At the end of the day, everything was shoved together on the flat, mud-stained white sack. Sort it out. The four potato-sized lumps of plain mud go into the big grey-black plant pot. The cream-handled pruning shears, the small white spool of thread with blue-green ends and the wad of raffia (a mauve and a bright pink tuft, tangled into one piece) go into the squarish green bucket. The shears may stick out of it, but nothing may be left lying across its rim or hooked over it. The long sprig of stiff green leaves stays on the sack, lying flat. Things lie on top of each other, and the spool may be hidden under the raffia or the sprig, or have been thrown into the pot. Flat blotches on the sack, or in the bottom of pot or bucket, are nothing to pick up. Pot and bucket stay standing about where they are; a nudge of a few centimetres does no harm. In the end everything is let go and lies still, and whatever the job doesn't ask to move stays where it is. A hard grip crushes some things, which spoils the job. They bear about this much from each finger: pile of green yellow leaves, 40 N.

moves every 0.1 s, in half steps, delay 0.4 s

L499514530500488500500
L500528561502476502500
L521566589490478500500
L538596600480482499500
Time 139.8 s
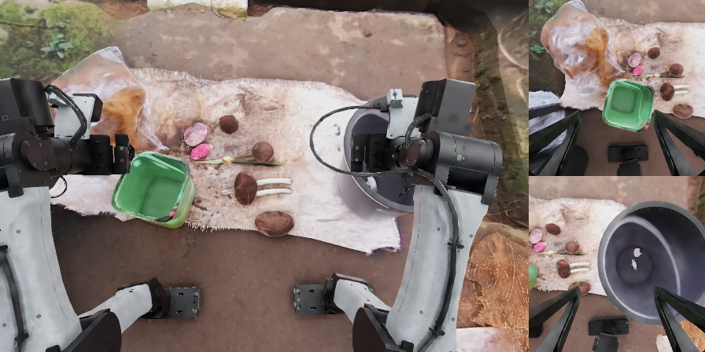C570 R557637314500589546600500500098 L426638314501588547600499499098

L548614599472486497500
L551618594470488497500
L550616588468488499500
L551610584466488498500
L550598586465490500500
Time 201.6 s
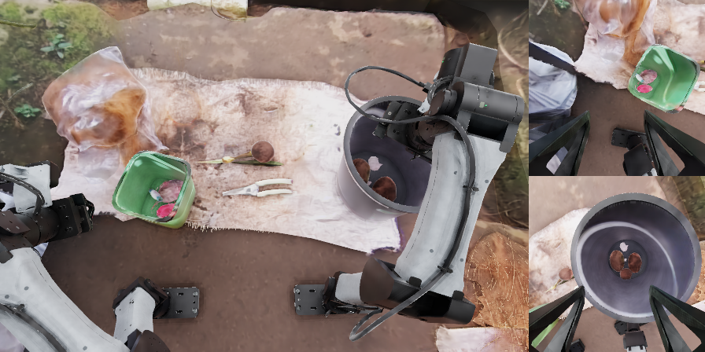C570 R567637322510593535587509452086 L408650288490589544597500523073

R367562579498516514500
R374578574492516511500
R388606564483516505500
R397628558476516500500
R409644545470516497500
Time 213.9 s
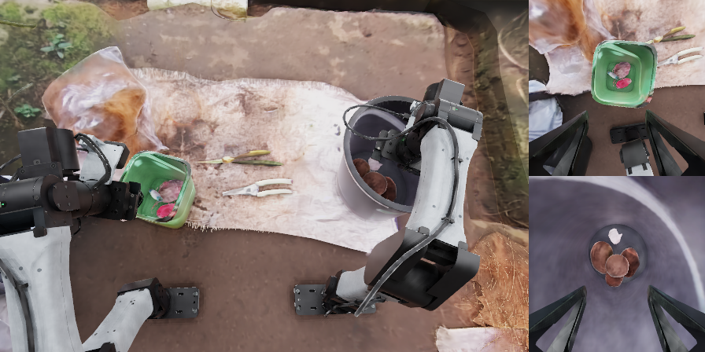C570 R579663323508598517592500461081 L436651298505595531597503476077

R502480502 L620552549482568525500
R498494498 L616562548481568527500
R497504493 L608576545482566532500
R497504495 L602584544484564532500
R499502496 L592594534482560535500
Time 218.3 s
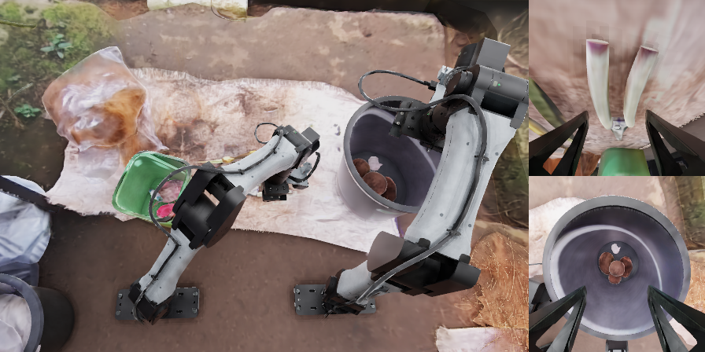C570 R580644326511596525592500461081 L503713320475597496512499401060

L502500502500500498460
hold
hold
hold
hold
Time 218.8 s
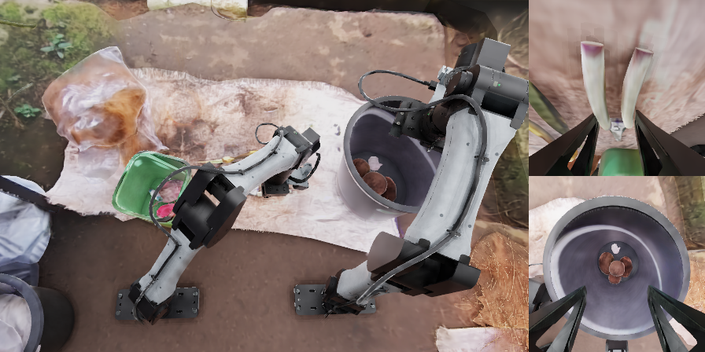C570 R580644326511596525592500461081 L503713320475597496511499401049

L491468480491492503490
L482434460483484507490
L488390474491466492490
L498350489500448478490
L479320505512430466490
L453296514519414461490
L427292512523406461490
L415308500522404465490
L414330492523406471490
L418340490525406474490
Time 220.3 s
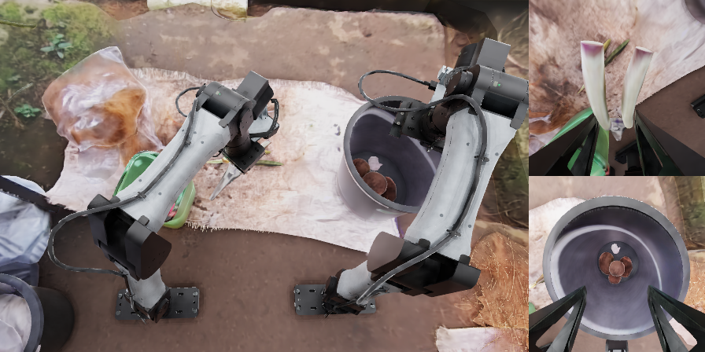C570 R580644326511596525592500461081 L488667323507599509576500435049

L369354518561418488490
L356368522561422490490
L349378527562428492490
L342400534562430494490
L339420538561432496490
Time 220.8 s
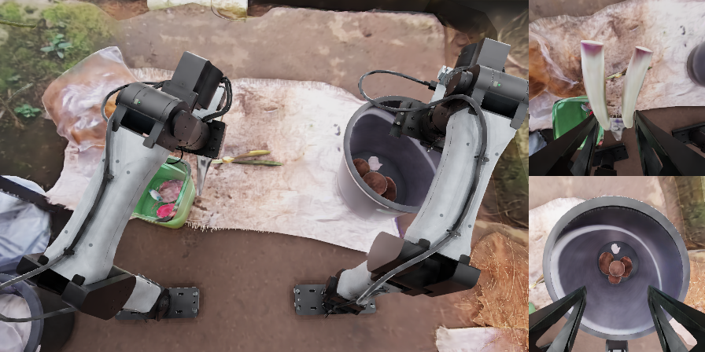C570 R580644326511596525592500461081 L467642324504592539599502484049

L376468528549446498490
L408502519541458499490
L454532508535476498490
L478542508533484497490
L490540512535488498490
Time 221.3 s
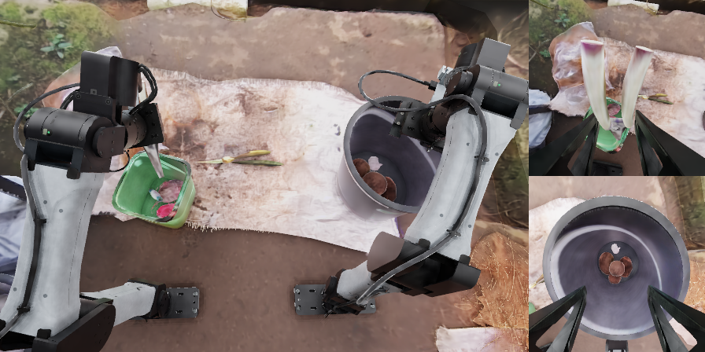C570 R580644326511596525592500461081 L440633327486581557597501523049

L493534517537488498490
L495536517535490498490
L496542513531492497490
L497532518531492497490
L498520524531494497490
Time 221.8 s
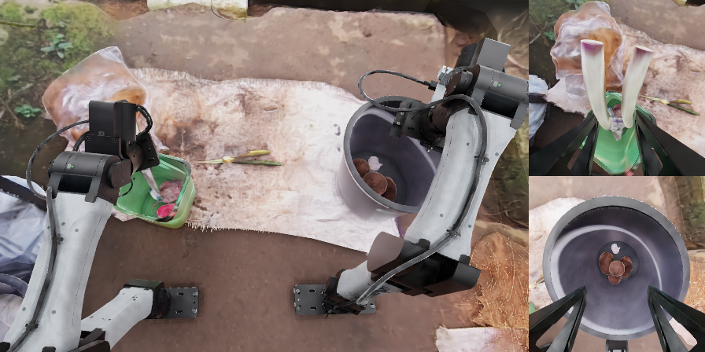C570 R580644326511596525592500461081 L433657322479581555595502533049

L498506534533494497490
L498500538533494497490
L494510525524494500490
L492522511516492501490
L492500513516492501490
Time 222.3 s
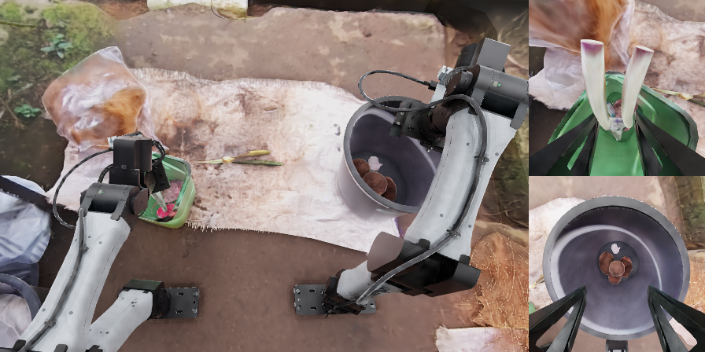C570 R580644326511596525592500461081 L432676318479582553594503533049

L492476523518492499490
L494454535524492500490
L494450535524492500490
L496452534522494500514
L493454531522492500514
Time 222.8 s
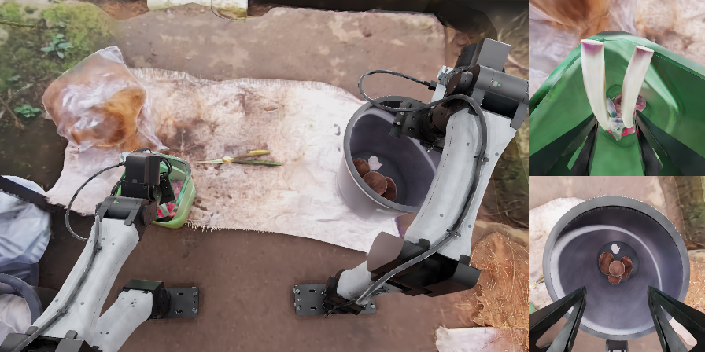C570 R580644326511596525592500461081 L432689314479584550594504533049

L495456530520494499513
L497466518514496500500
L499484506
L499502496
L499508494
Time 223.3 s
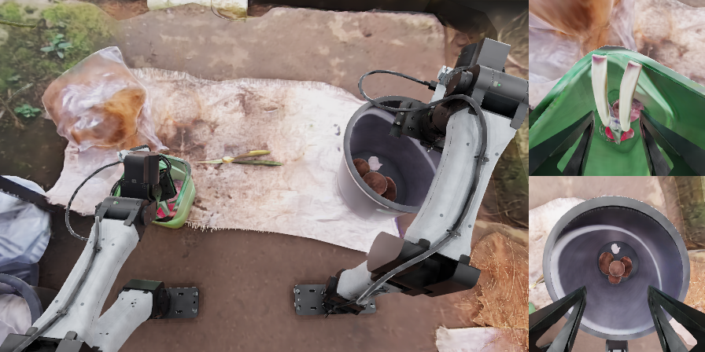C570 R580644326511596525592500461081 L432685318478579557594501535062

L501508494
L501508494
L501508494
L501508494
L501508494
L501506496
L501504496
L502504498
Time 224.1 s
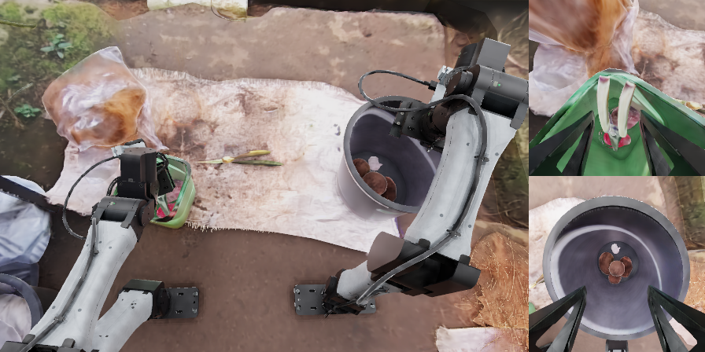C570 R580644326511596525592500461081 L431682320477577560593500536062

hold
hold
hold
L498496473484500501500
L495490446469500503500
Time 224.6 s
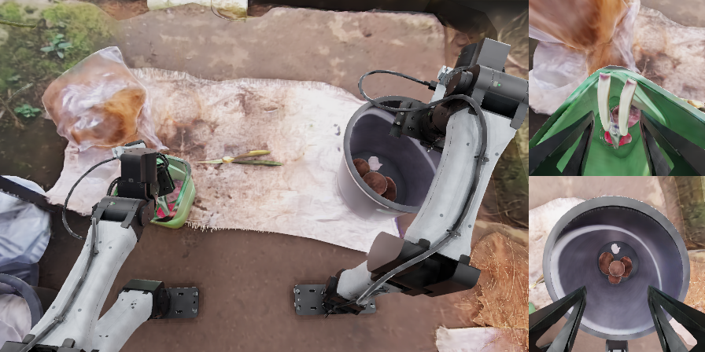C570 R580644326511596525592500461081 L431683319476578559593501536062

L496448455475500502500
L497414471486500500500
L499390494498500500500
L503380507506500499500
L504402511509500497500
L502424512509500497500
L501464504
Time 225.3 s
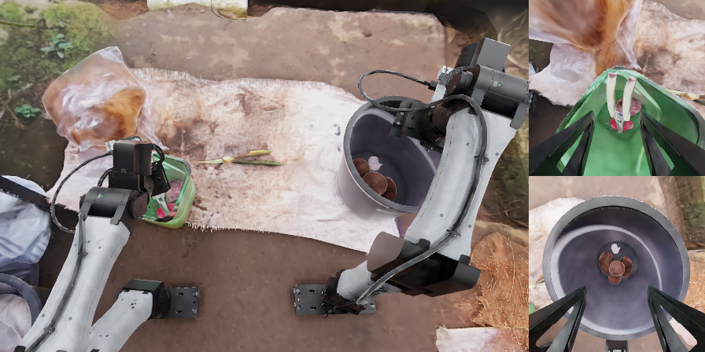C570 R580644326511596525592500461081 L431672316476582553593504536062

L502488500
L503502496
L502504498
L502500498
hold
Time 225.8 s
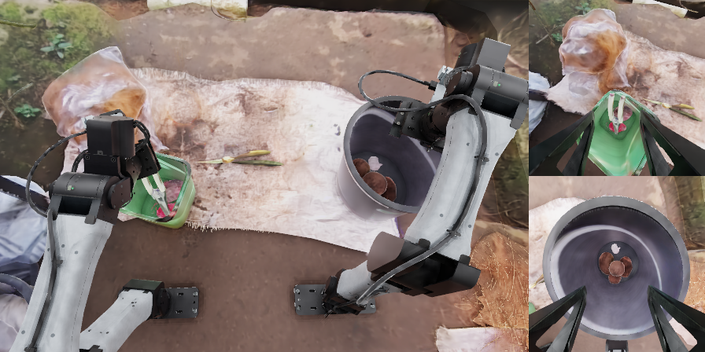C570 R580644326511596525592500461081 L431654320477577560593500536062

hold
hold
hold
hold
hold
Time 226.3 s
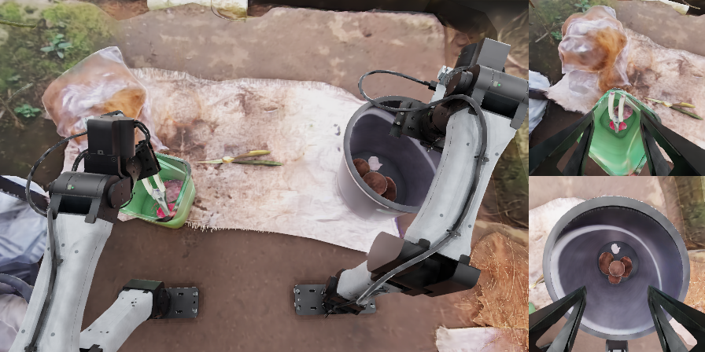C570 R580644326511596525592500461081 L431654319477578558593501536062

hold
hold
hold
hold
hold
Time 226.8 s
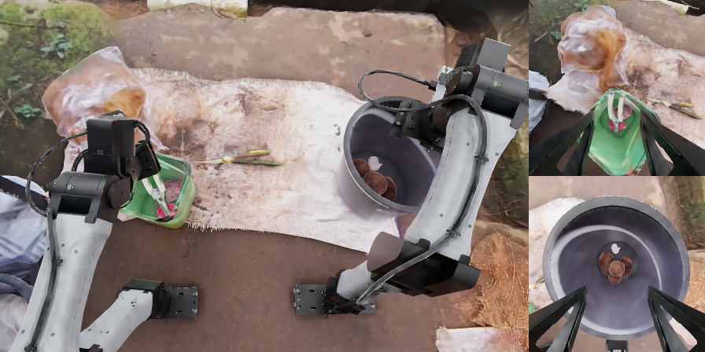C570 R580644326511596525592500461081 L432654319477578559593500536062

hold
hold
hold
hold
hold
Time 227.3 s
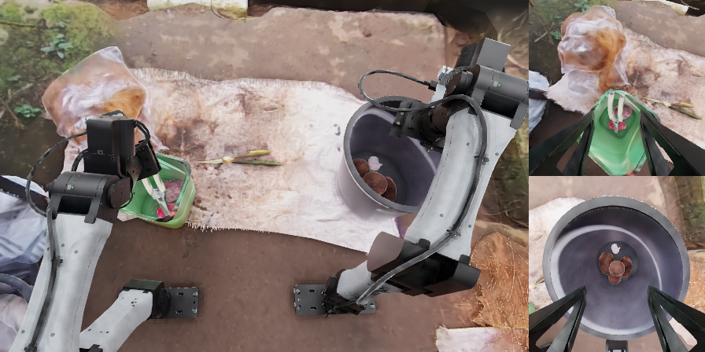C570 R580644326511596525592500461081 L432654319477578559593500536062

done
